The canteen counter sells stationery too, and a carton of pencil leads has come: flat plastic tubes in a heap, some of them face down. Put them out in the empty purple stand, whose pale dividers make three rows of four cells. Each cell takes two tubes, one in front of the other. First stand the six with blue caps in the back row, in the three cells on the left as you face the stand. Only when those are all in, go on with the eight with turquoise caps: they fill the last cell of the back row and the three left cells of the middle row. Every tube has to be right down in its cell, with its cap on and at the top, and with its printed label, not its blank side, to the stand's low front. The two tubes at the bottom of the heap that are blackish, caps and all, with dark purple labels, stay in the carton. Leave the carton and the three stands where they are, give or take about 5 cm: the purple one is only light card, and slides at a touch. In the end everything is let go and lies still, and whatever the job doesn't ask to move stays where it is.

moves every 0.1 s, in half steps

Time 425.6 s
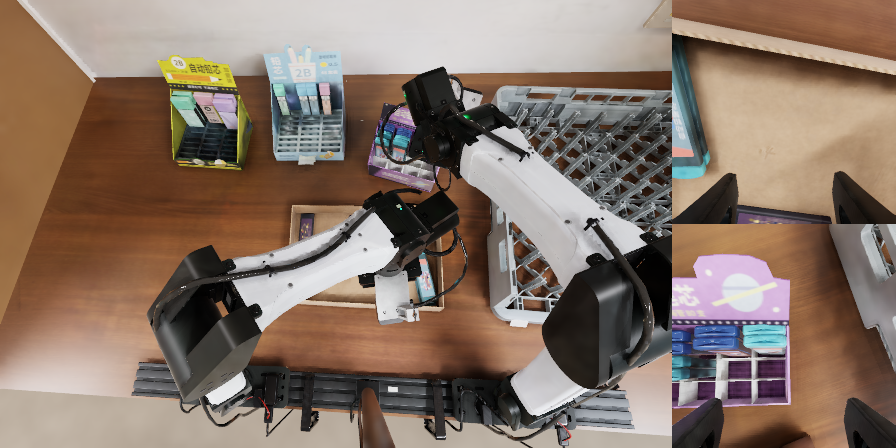C568 R541648344522582552592500461061 L512668288500600502401500487044

R579478469500492500500 L568506502496492502500
R572480471500492500500 L562508502496492502500
R562482472500492500500 L555508503498492502500
R546482476502492502500 L544508502498492502500
R526486480502492502500 L528508501498490502500
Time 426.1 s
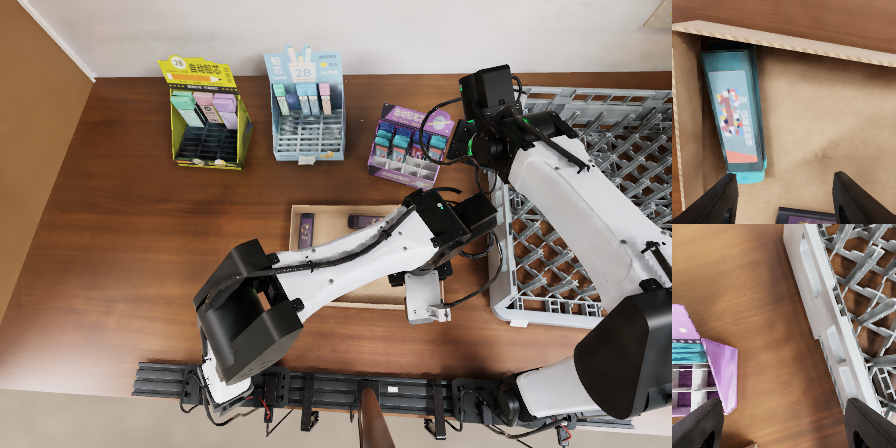C568 R556646341522582552592499462061 L523668288501600502401501489044

R520488480502494502500 L522510502498490504500
R520488482502494502500 L520510502496490504500
R522488480 L522510504498492504500
R520486482 L520512502498492504500
R516486482 L516510503498492504500
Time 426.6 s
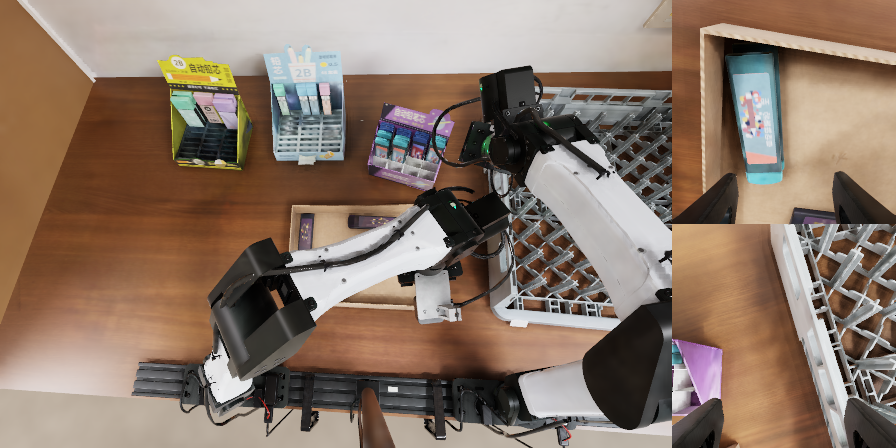C568 R560646340522583552593499463061 L527668288501600502401501489044

R515488485 L516510503498492504500
R514488483 L516510503498490504500
R514488483 L516512503498490504500
R509488485 L510514503498490504500
R503488486 L506514503498490504500
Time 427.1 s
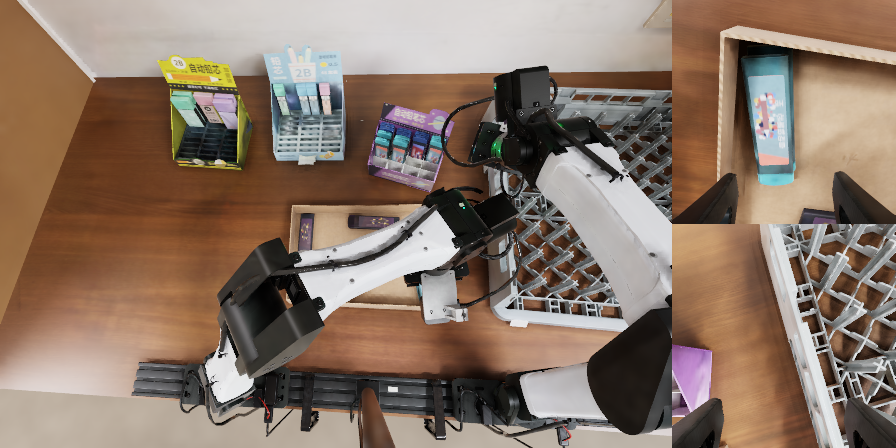C568 R563646339521583552593499463061 L529668288501600502401501489044

R499490488 L504512504498492504500
R499490486 L504512504498492504500
R499488486 L504512504498492504500
R499488486 L504512504498492504500
R499488490 L502510502498492504500
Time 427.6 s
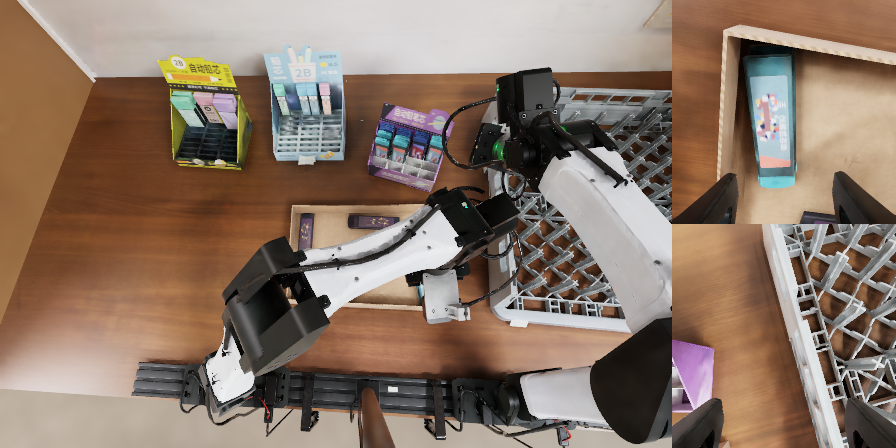C568 R563644338520582553593500464061 L529669288500600501401500488044

R499496494 L500504502498494502500
hold
R500504500
hold
hold
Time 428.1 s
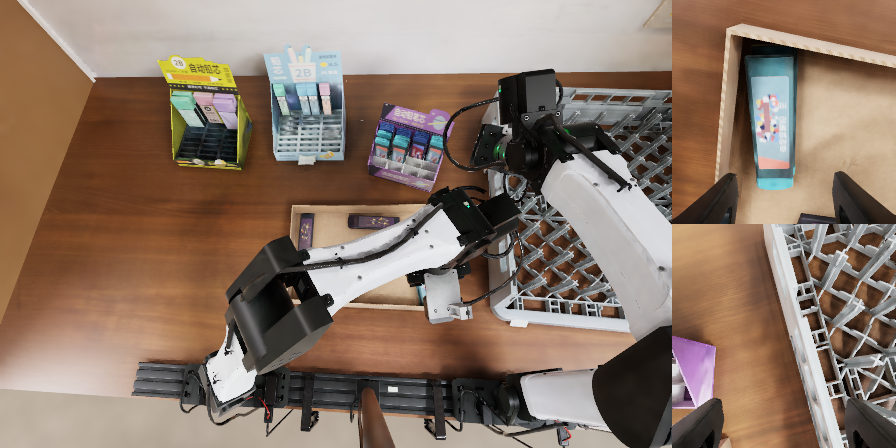C568 R563644338520582553593501464061 L530669288499600501401500485044

hold
L499510506500500500493
L499520510500500498493
L499532512
L499540510
L491546509498500502500
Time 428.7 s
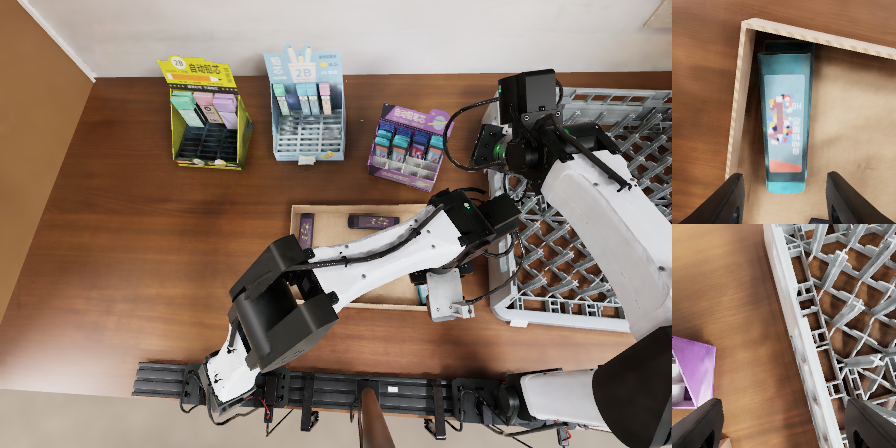C568 R563644338520582553593501464061 L532672289502600502401502485038

L486538505
L486532505
L488528505
L488532505
L486534505
